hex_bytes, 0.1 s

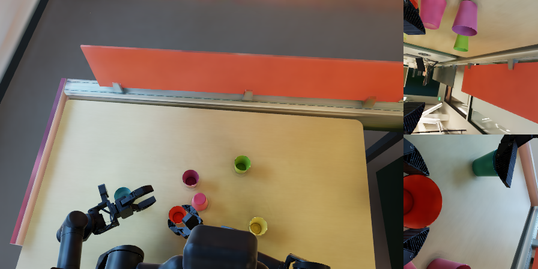R -93 1424 268, -59 58 57, 70 0 72, 76. L -175 1285 327, 87 10 47, 2 -98 17, 94. Camera 1495, 1 91 41, 100 -1 0

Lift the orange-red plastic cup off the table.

81A7FF7ED80080080067A80080080080080080018B
